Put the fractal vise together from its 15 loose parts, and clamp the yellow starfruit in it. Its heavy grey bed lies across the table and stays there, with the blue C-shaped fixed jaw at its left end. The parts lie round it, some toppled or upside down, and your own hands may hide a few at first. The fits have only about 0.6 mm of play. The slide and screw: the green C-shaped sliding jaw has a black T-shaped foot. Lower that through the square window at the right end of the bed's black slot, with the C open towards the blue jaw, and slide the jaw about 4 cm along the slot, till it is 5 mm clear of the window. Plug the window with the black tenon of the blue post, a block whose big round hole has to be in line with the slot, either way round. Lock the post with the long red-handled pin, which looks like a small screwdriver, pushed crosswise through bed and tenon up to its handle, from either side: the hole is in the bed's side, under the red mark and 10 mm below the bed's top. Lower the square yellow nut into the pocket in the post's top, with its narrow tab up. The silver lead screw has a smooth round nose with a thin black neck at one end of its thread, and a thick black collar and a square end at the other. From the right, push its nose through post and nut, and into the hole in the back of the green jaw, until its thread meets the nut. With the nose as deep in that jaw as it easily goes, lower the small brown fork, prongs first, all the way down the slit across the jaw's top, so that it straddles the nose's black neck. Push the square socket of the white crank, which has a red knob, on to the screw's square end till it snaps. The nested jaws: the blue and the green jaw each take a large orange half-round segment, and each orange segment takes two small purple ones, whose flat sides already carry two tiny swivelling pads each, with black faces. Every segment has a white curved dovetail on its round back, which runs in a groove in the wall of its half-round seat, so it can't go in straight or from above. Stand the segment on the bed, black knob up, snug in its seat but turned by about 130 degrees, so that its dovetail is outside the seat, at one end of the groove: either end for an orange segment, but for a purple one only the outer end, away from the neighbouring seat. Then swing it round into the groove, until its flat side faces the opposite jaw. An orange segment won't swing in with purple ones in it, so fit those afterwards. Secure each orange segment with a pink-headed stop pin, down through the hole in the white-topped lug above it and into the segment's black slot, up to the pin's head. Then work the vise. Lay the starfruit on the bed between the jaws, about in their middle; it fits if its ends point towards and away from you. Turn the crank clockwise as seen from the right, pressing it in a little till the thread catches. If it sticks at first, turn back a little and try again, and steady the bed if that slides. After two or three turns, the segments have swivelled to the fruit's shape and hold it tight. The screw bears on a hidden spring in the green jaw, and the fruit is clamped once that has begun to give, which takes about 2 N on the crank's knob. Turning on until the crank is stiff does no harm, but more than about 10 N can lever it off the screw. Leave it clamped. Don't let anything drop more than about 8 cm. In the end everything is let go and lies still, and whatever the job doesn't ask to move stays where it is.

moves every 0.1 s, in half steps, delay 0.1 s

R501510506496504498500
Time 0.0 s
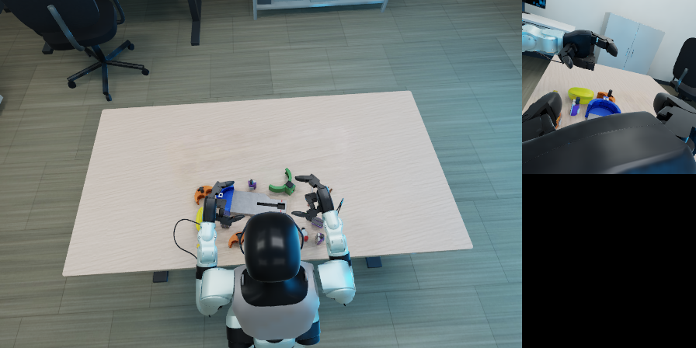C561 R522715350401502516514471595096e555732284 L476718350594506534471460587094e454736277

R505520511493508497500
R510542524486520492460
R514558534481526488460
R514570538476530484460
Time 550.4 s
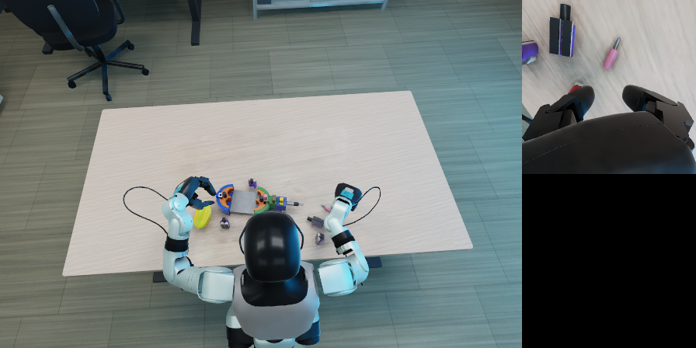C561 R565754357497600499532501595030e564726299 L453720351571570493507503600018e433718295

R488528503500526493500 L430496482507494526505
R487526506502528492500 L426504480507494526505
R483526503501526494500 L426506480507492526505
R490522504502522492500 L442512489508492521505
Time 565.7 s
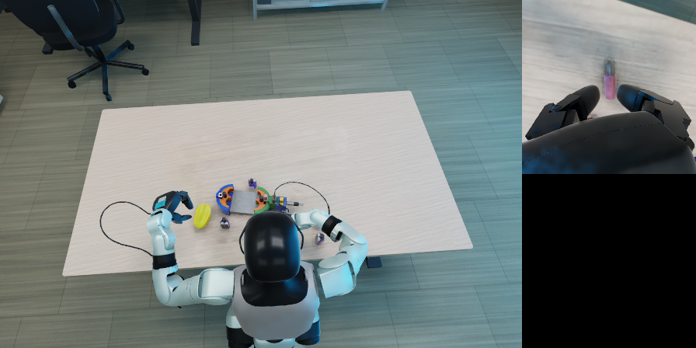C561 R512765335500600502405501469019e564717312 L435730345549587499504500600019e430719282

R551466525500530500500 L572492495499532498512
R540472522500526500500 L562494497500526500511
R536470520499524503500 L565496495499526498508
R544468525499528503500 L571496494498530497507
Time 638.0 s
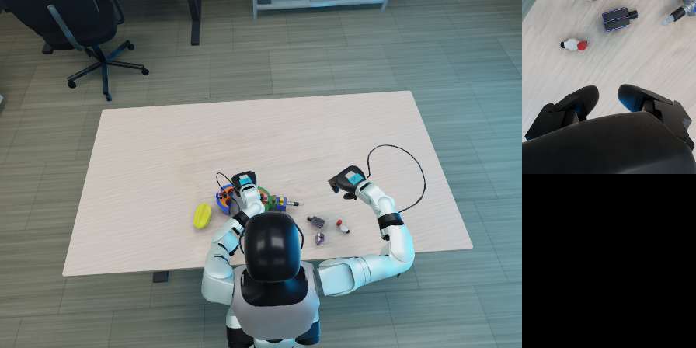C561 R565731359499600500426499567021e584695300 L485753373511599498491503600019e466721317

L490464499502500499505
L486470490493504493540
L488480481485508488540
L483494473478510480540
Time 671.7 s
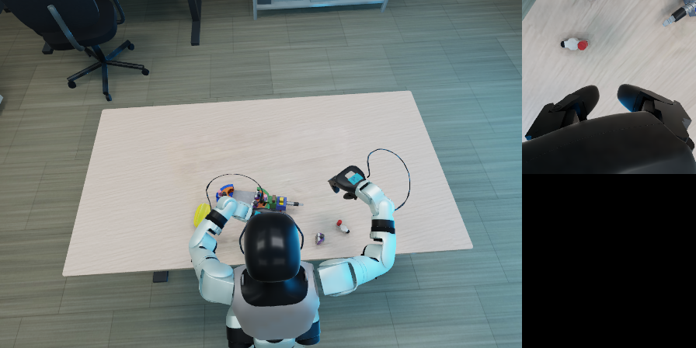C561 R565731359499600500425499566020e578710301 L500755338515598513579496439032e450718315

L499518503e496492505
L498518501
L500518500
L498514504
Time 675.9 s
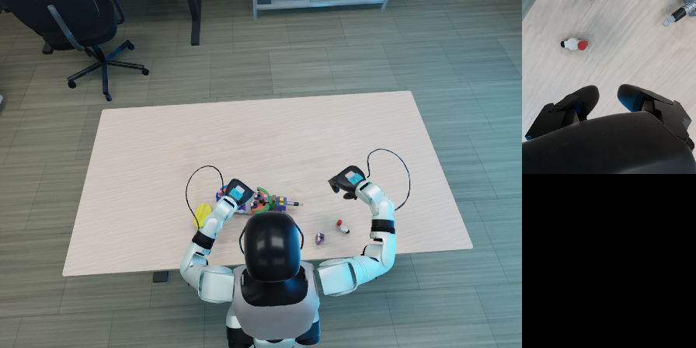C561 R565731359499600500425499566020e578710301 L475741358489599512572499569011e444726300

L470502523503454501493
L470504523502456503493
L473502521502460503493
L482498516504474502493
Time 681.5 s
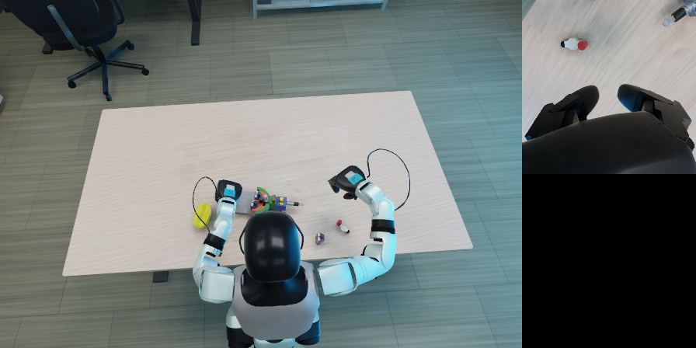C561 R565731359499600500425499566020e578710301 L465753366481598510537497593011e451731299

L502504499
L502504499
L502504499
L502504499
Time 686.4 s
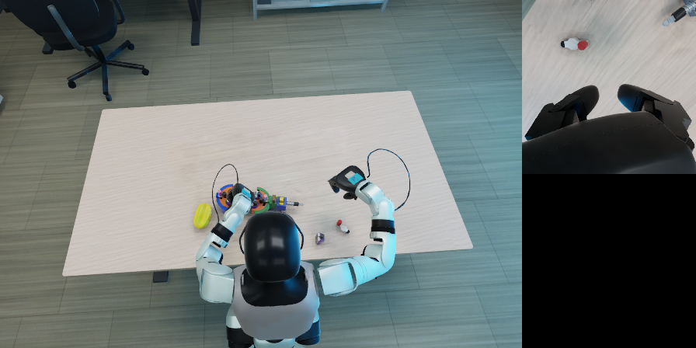C561 R565731359499600500425499566020e578710301 L470756355452584474542548577085e454727307

L500508500
L500504500
hold
hold
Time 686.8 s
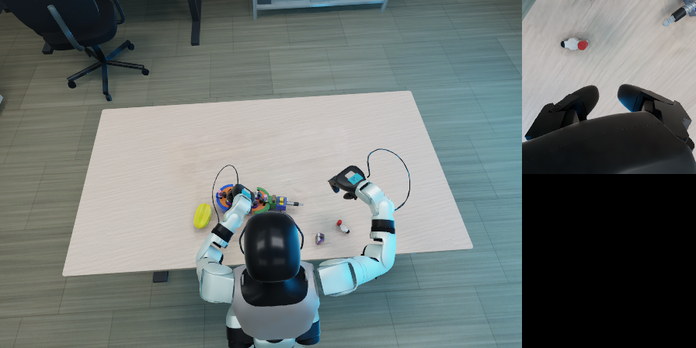C561 R565731359499600500425499566020e578710301 L470757355452584474542548577085e454727307

L492502503
L487502501
L480502503
L485500502
L489500502
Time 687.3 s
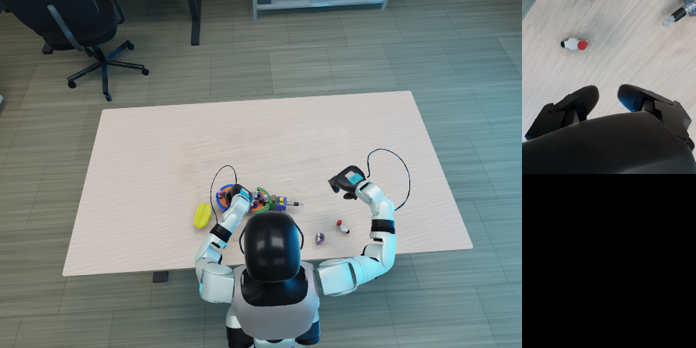C561 R565731359499600500425499566020e578710301 L468757356451583474541548577085e453727306

L490500499
L487500498
L487500498
L486498500
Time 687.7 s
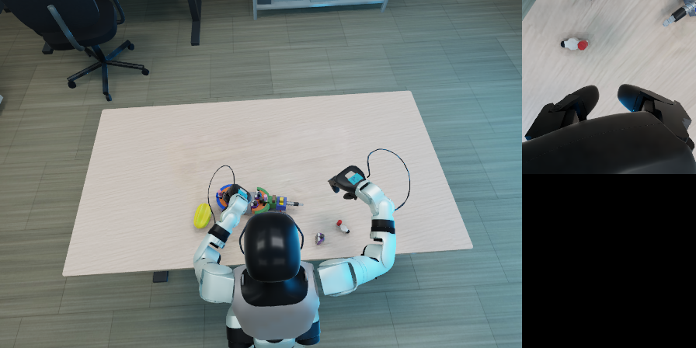C561 R565731359499600500425499566020e578710301 L466757356451583474541548577085e452727306

L483498499
L487498498
L488498500
L490498499
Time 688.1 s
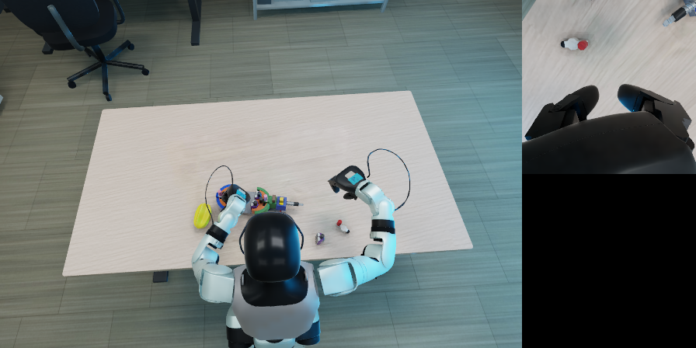C561 R565731359499600500425499566021e578710301 L466757355452584475543548577085e451727306

L496500500
L503500501
L507500500
L506498506
L504496514
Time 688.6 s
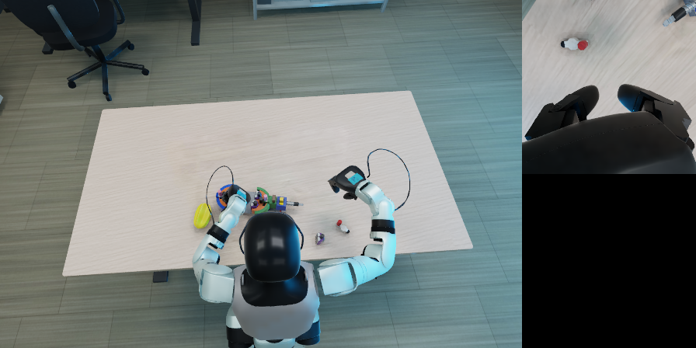C561 R565731359499600500425499566021e578710301 L466757355452584474542548577085e452727306

L501498516
L495500515
L490500514
L487498513
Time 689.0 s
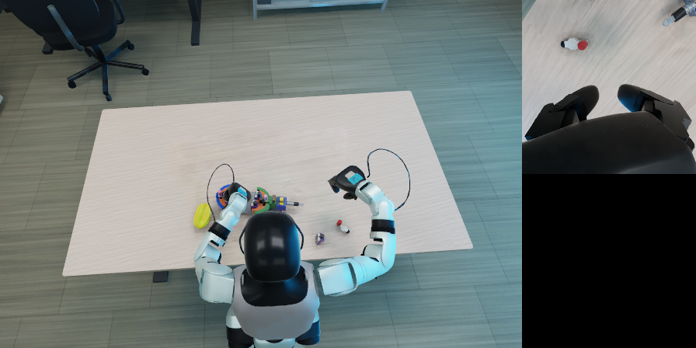C561 R565731359499600500425499566021e578710301 L466757357452583474541548577085e453727307

L484496505
L484496501
L484496493
L486498490
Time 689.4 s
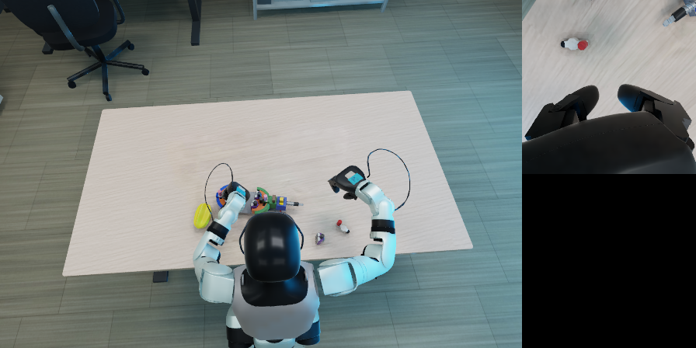C561 R565731359499600500425499566021e578710301 L465757358452584475543548577085e452726307

L487498487
L489498486
L487498487
L486498485
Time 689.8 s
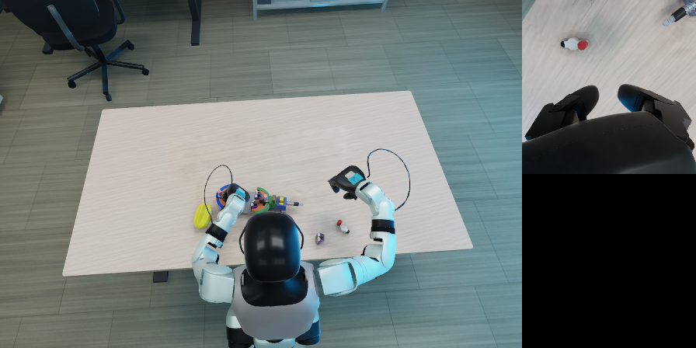C561 R565731359499600500425499566021e578710301 L465757356453585476544547577085e451727306

L484498486
L483498484
L482498485
L480498487
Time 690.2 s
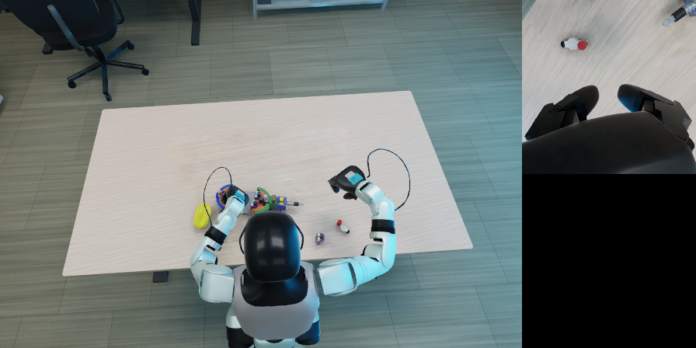C561 R565731359499600500425499566021e578710301 L465757354453585476544547577086e450727304

L481500488
L482500490
L483498492
L482498494
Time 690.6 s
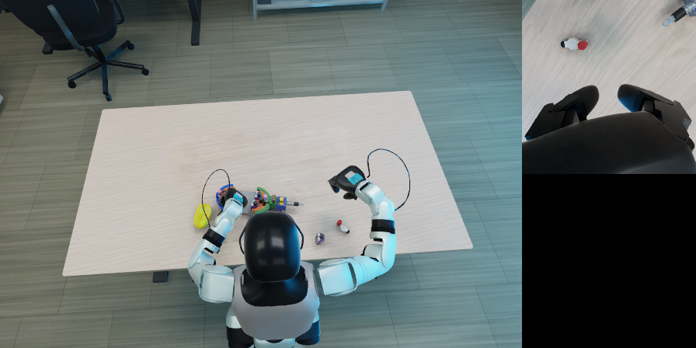C561 R565731359499600500425499566021e578710301 L463757352452584475543547577086e448728302

L486498497
L487498498
L488498500
L488498500
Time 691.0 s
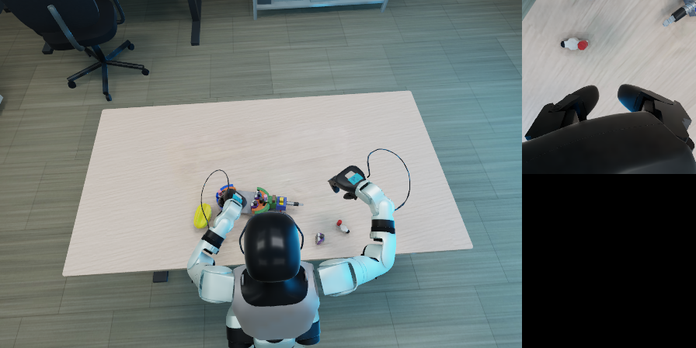C561 R565731359499600500425499566021e578710301 L463757351452584475543548577086e448728302

L488498500
L490498499
L491498501
L491498501
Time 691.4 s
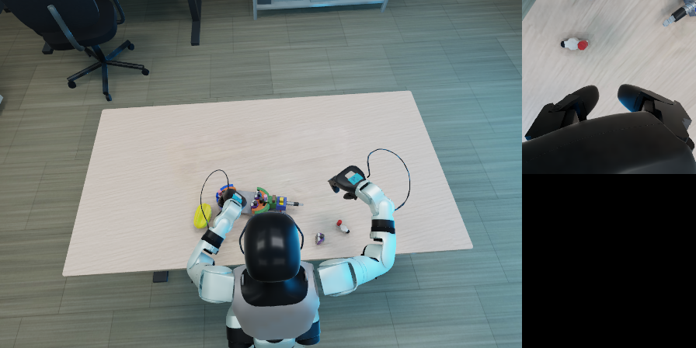C561 R565731359499600500425499566021e578710301 L462757351452584475544548576086e448728302

L498498501
L504498500
L509498499
L512498500
L517498504
L519500507
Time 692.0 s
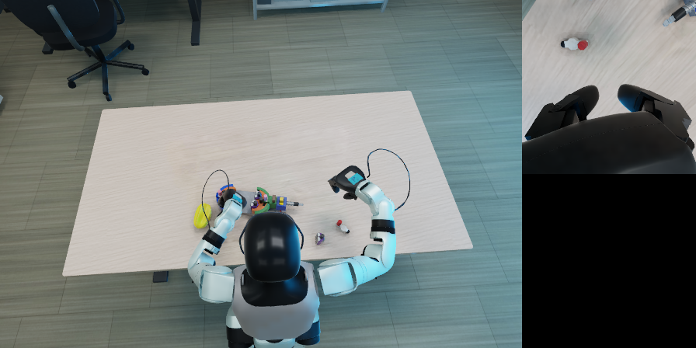C561 R565731359499600500425499566021e578710301 L463757351452583473541549577086e448728302

L523500511
L522500510
L521500511
L519500512
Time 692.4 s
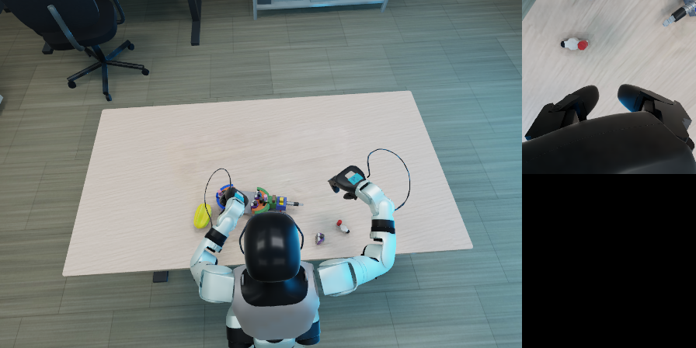C561 R565731359499600500425499566021e578710301 L464757352451583473540549578086e450728303

L519500516
L519500519503506498500
L517500520503506498500
L516500514503506498500
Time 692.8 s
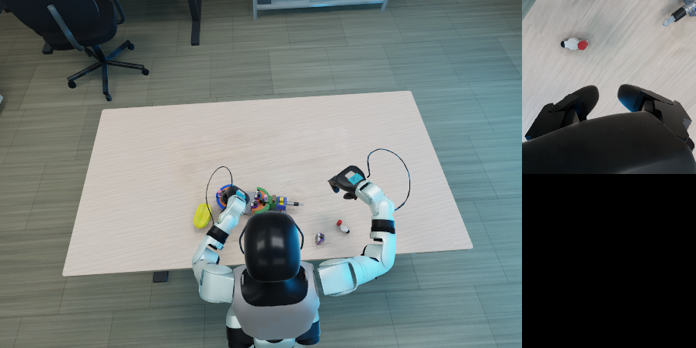C561 R565731359499600500425499566021e578710301 L465757354452583472539549578086e451727305

L513500513
L512500516
L510500520
L511500517
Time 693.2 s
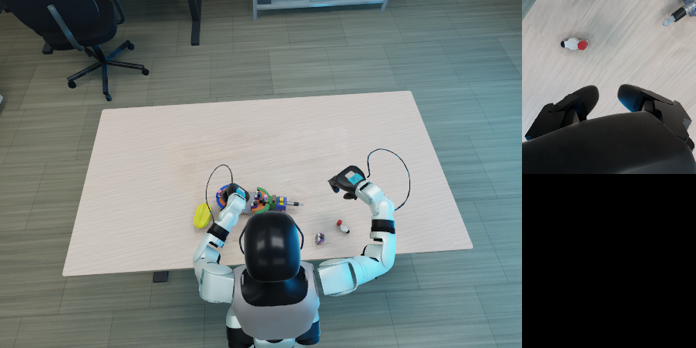C561 R565731359499600500425499566021e578710301 L465757357451583473539548578086e452727307

L506500513
L505500511501506497500
L504500510501506497500
L504500502
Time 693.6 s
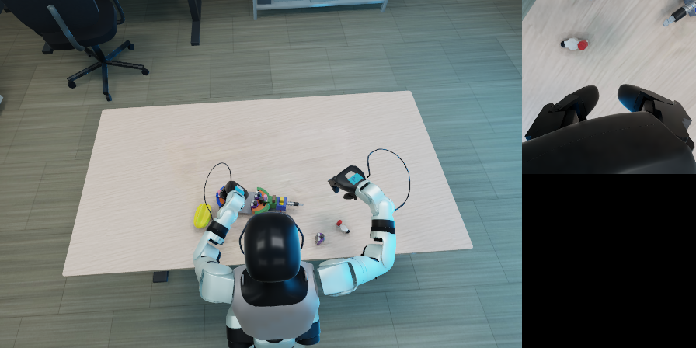C561 R565731359499600500425499566021e578710301 L463757359450583473539549578086e452726308

L505500497501506497500
L505500492
L505500490
L508500486
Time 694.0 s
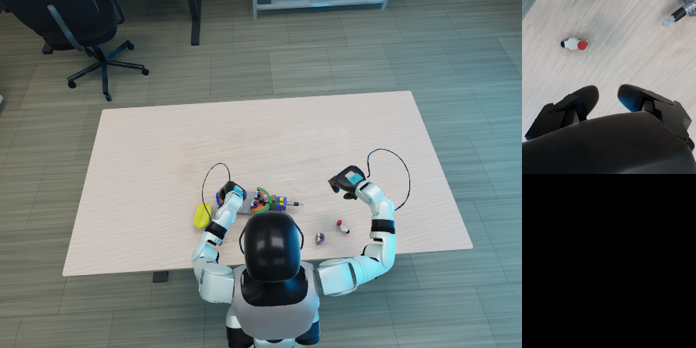C561 R565731359499600500425499566021e578710301 L462757358450583474540548578086e451726307

L510500486
L511500484
L511500484
L507500481
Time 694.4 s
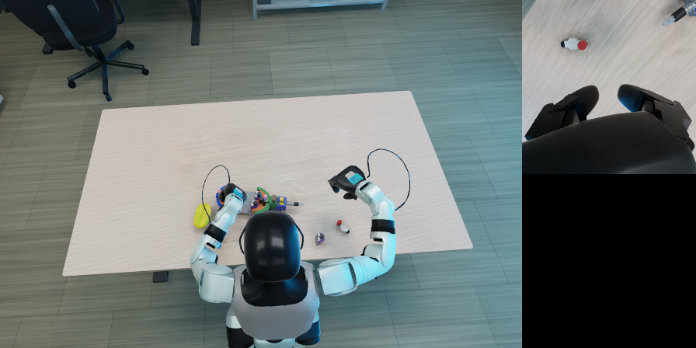C561 R565731359499600500425499566021e578710301 L463757356451584476541547578086e450727305

L505502478
L500500500500500500500
L500500500
hold
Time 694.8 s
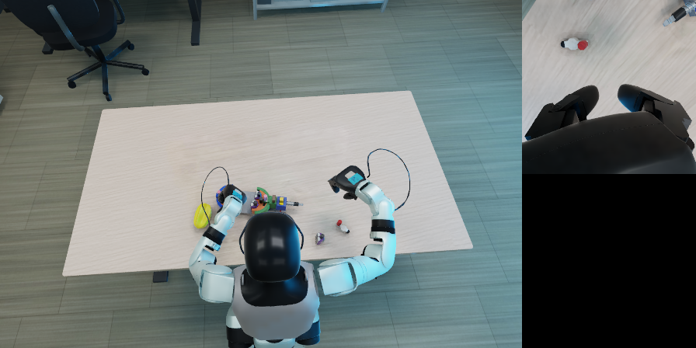C561 R565731359499600500425499566021e578710301 L462756356452584477541545579088e449727304

L503502498
L505502497
L510504496497502499500
L515506498494504499500
L518508498492504498500
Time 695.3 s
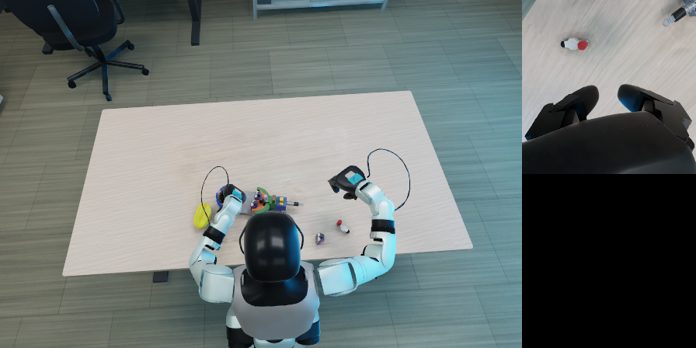C561 R565731359499600500425499566021e578710301 L462756356452584476540546579088e449727304

L522506498494504499500
L527506498496506498500
L528502499
L528500504
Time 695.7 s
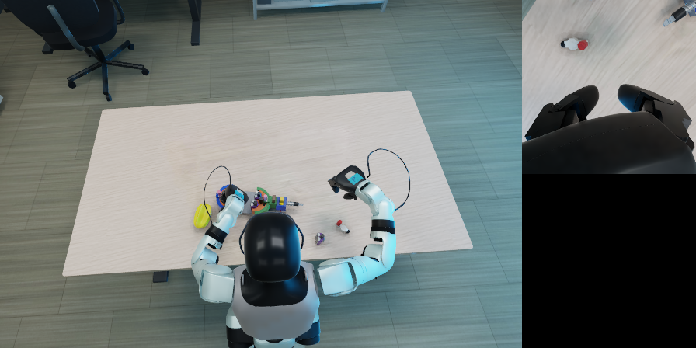C561 R565731359499600500425499566021e578710301 L464757355452583473541549577088e451727305

L525498506
L518498510
L509498515
L507498519
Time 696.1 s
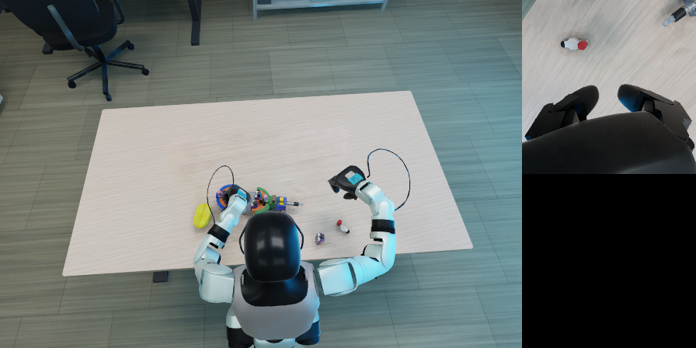C561 R565731359499600500425499566021e578710301 L466757355451583472540549577088e452727306

L507500519
L505500511
L502498503
L504498502502504496500
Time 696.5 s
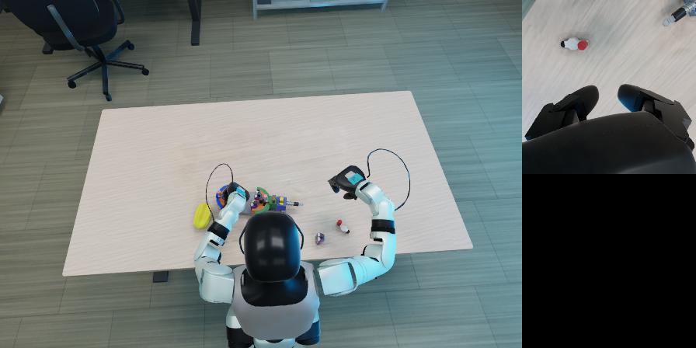C561 R565731359499600500425499566021e578710301 L465757357450582473540550577088e452726307

L505498497
L509500492502504496500
L509498492502504496500
L508498490
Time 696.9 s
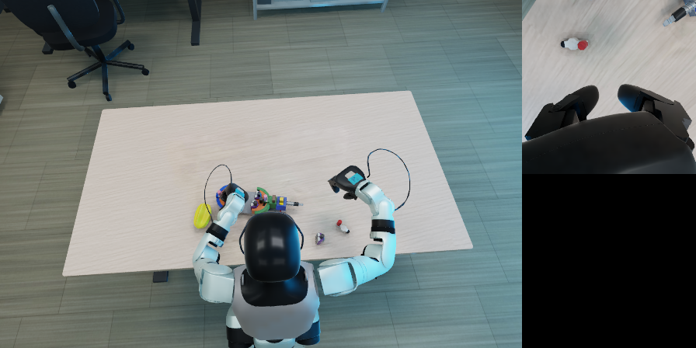C561 R565731359499600500425499566021e578710301 L464758356450583473540549577088e451727306

L506498491
L505498490
L505498490
L502498487
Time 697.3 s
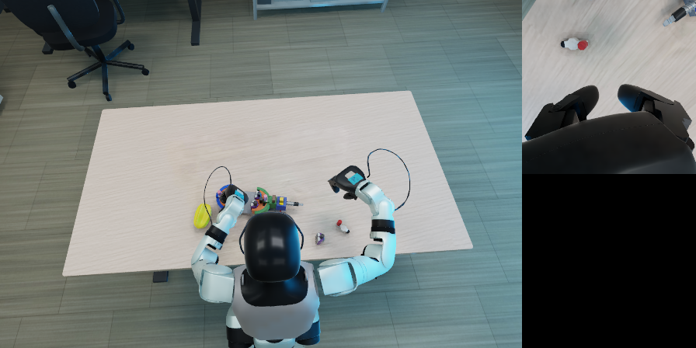C561 R565731359499600500425499566021e578710301 L464757355451583474541548577088e450727305

L499500487
L493500485
L489502486
L485502488
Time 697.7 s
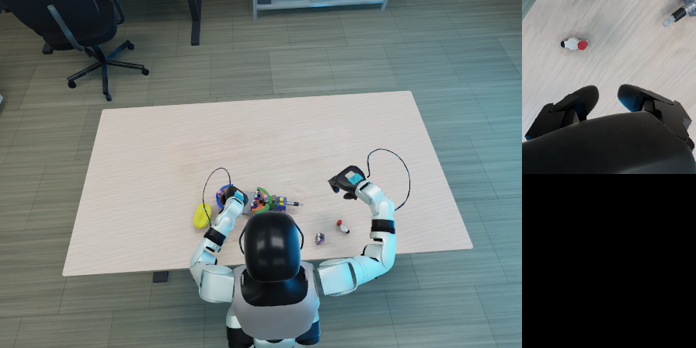C561 R565731359499600500425499566021e578710301 L464757354452585477543545578088e449728303

L482504490
L483504492
L483504492495496503500
L484504493495496503500
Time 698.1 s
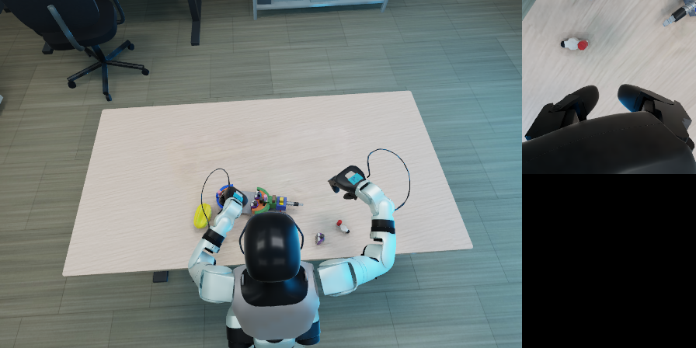C561 R565731359499600500425499566021e578710301 L464757353453586478545545577088e448728302

L484504493496496505500
L484504493496496505500
L484504493496496505500
L486504492496496505500
L486504492496496505500
L486504492496496505500
L484504493496494505500
L491504494496494505500
L496504493494496506500
L501504494494496506500
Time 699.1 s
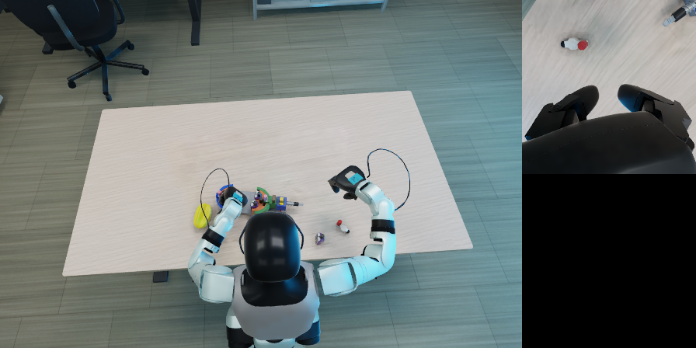C561 R565731359499600500425499566021e578710301 L464757353453586478545545577088e448728302

L507504496496496505500
L511504495
L514506496
L517504501
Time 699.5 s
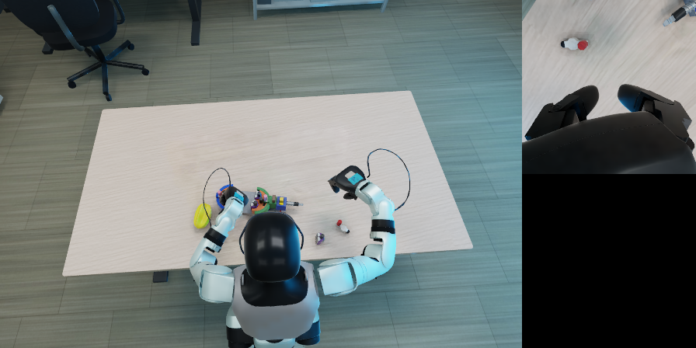C561 R565731359499600500425499566021e578710301 L464757353452584475542547578088e450728303

L518502510
L518500515
L519500516
L518500515
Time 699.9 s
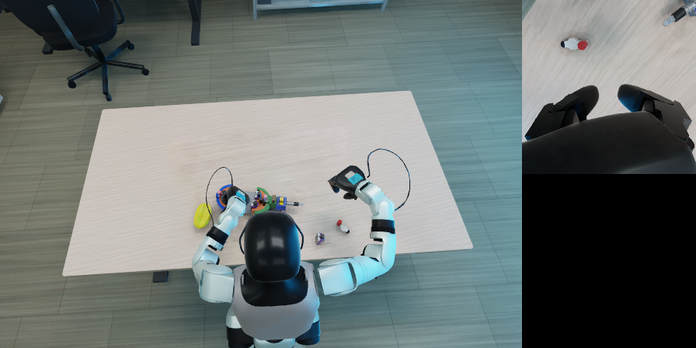C561 R565731359499600500425499566021e578710301 L465757354451583473540549577088e451728305

L516500518
L512500519
L508498521
L509498518
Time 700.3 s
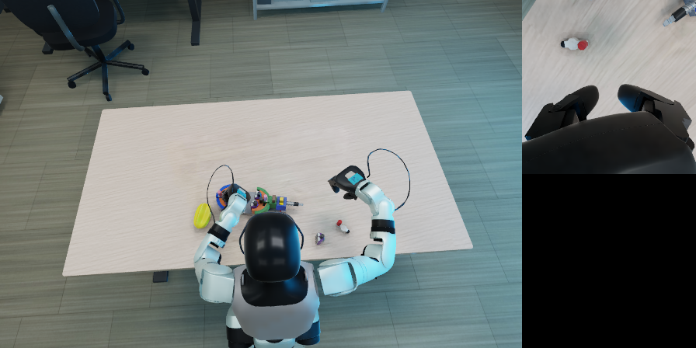C561 R565731359499600500425499566021e578710301 L466757356451583472540549577088e452727306

L506500510501506497500
L504500502501506497500
L504498495502506496500
L505498490502504496500
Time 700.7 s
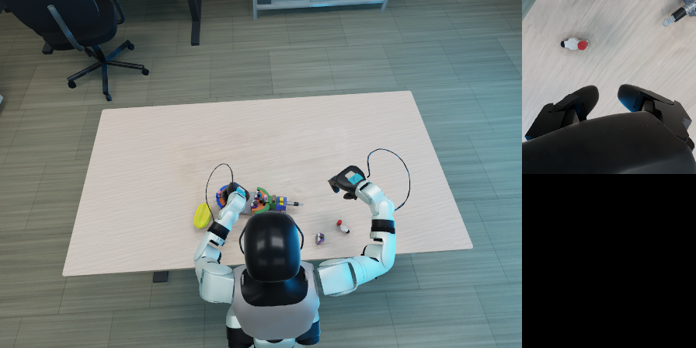C561 R565731359499600500425499566021e578710301 L464757357450582473540550577088e452727307

L509500492502504496500
L509498492
L506498491
L507498489
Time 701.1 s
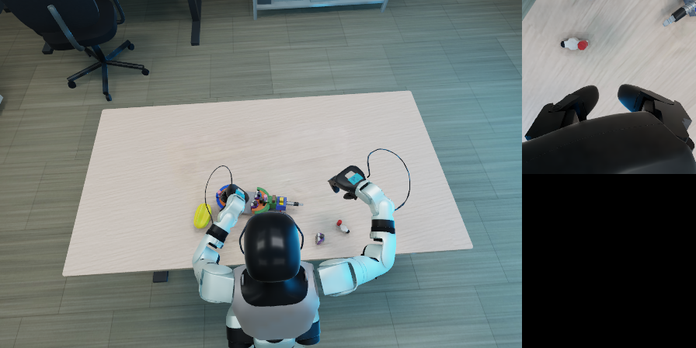C561 R565731359499600500425499566021e578710301 L464758355450582473540549577088e451727305

L505498490
L503498489
L498498489
L494498490
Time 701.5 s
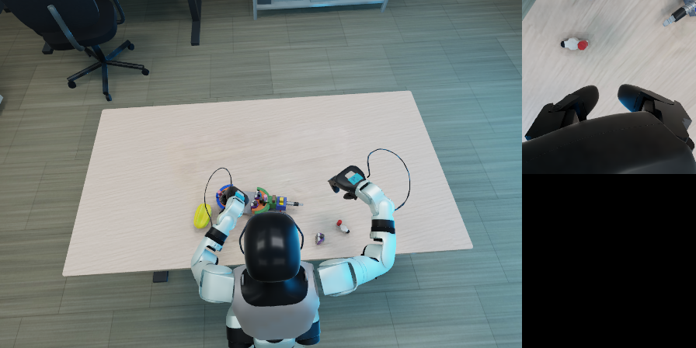C561 R565731359499600500425499566021e578710301 L464757354451583475542548577088e450728304

L489500490
L486500492
L483500492
L482500494
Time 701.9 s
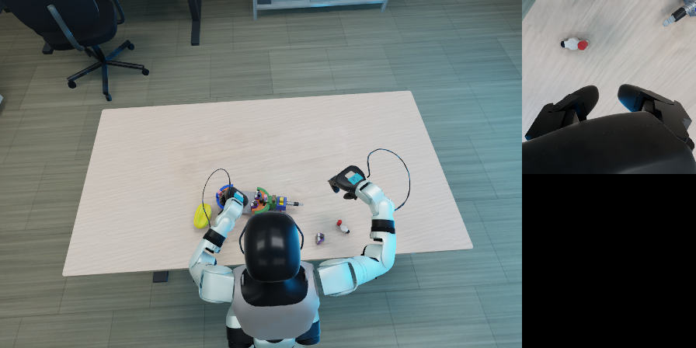C561 R565731359499600500425499566021e578710301 L464757353453585477544546577088e449728302

L482502494497496502500
L483502496495496503500
L483502496496496505500
L485502495496496505500
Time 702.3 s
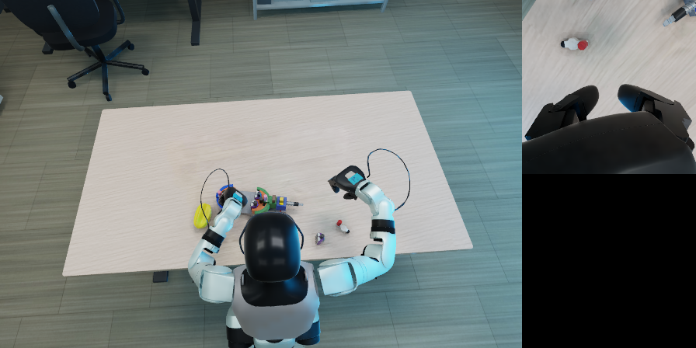C561 R565731359499600500425499566021e578710301 L463757353453585477545546577088e448728302

L493502497
L493502497
L493502497
L500500500500500500500
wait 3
L504500495
L509500492499496503500
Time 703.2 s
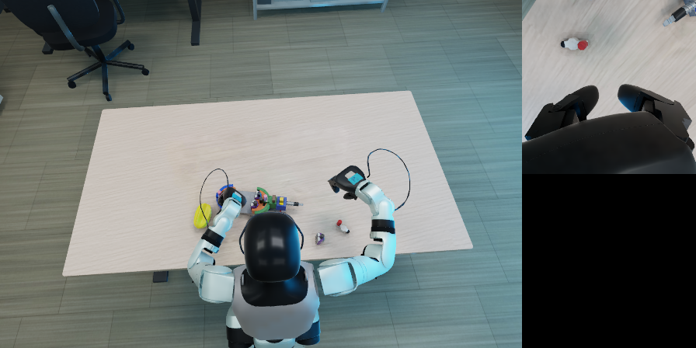C561 R565731359499600500425499566021e578710301 L462757352452585476544547577088e448728302

L511500491
L518500498
L524500504
L527500509
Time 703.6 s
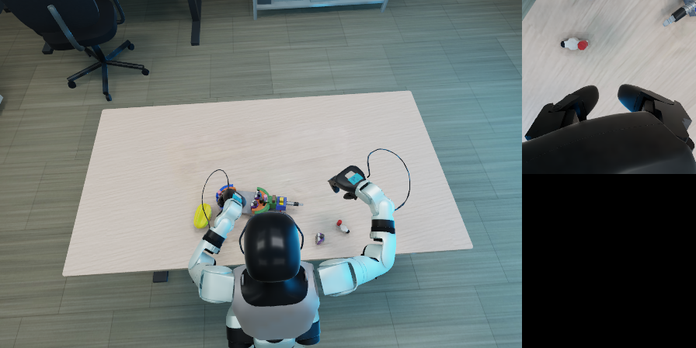C561 R565731359499600500425499566021e578710301 L462757351451583473540549578088e449728302

L525500510
L520500513
L519500516
L519498519
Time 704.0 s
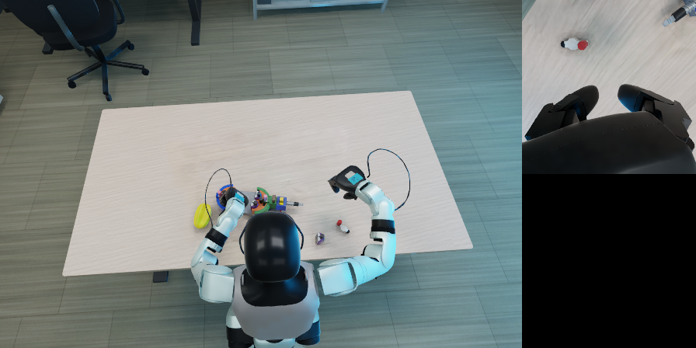C561 R565731359499600500425499566021e578710301 L464757352451583472539550577088e451728303

L520498521503506498500
L520498521503506498500
L519498516503506498500
L517498516502506496500
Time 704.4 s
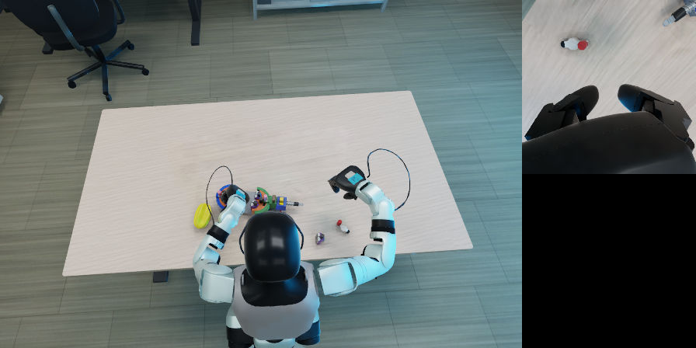C561 R565731359499600500425499566021e578710301 L465757355451582472539550578088e452727306

L513498518502506496500
L513498520502506496500
L513498520502506496500
L511498510502506496500
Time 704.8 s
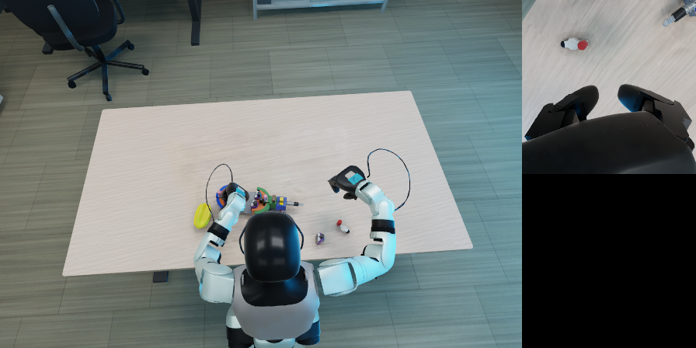C561 R565731359499600500425499566021e578710301 L464757357450582472538550578088e452727307

L510498501501506494500
L511498495503506493500
L511498491504506495500
L512498493502506496500
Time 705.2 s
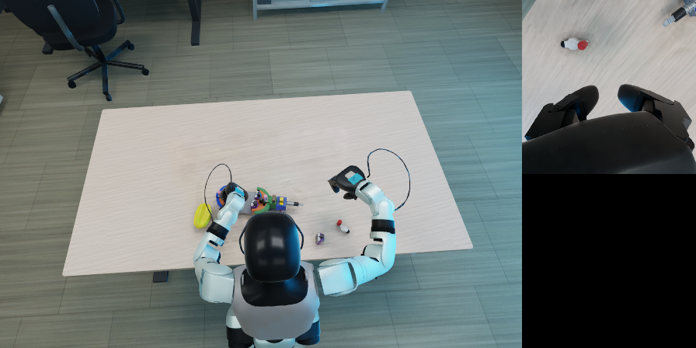C561 R565731359499600500425499566021e578710301 L464757357450582472539550578088e452727307

L510496494502504496500
L509498492502504496500
L510498489502504496500
L510498489502504496500
